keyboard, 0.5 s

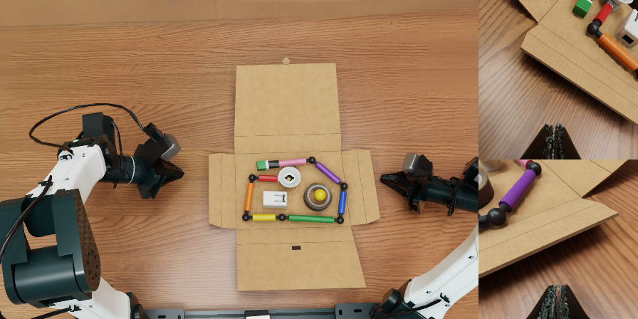R 327 883 288, -81 45 38, 44 2 90, 0. L -141 828 284, 75 64 15, 45 -32 -83, 0. Camera 895, -1 93 36, 100 1 0

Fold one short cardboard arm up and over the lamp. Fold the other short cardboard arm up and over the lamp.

R> r1 L> d6 f25 i17 e8 l8
